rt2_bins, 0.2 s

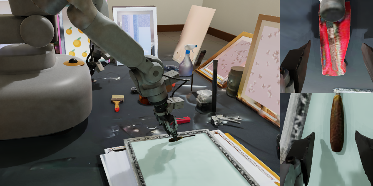R 454 -391 70, 35 10 -93, 26 -96 -1, 41. L 163 488 23, -34 32 -88, -68 -73 0, 53. Camera 158 -1218 600, 19 91 -38, 98 -20 0

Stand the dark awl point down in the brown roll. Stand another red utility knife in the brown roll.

0 129 128 125 127 128 127 255 127 129 124 128 128 128 218
